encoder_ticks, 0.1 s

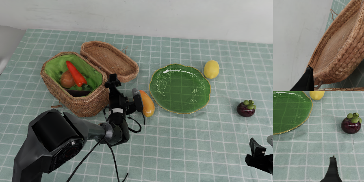R joints -23 34 -27 33 38 -41, 220 -311 199, 83 0 -56, 2 -100 1, 56. L joints -42 121 -54 -59 -63 103, 452 123 79, 97 17 -20, -17 -20 -97, 98. Camera -14 3 739, 56 6 -82, 10 -99 0
1791,2429,1745,2428,2477,1577,56,1569,3424,1431,1382,1329,3217,98

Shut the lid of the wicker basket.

1798,2430,1749,2421,2483,1588,57,1570,3422,1424,1385,1314,3212,99
